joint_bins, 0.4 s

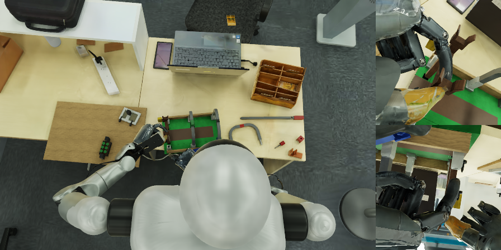R joints -26 2 74 -58 85 -30 20, 250 106 71, 46 50 -73, 39 63 67, 56, tips 24 99 131, 18 161 138, 2 107 74, -19 110 78, -39 109 74. L joints -20 35 -52 -94 4 20 -3, 344 144 154, 8 -86 -50, -99 -12 4, 10, tips 56 -118 110, 55 -135 126, 28 -105 67, 7 -114 72, -12 -119 68. Camera -21 46 1323, 33 1 -94, 3 -100 0

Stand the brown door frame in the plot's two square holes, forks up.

128 128 128 128 128 128 128 167 128 128 128 128 128 128 128 128 128 128 128 128 128 128 128 128 126 127 132 128 128 125 0 128 128 128 128 128 128 128 128 128 128 128 128 128 128 128
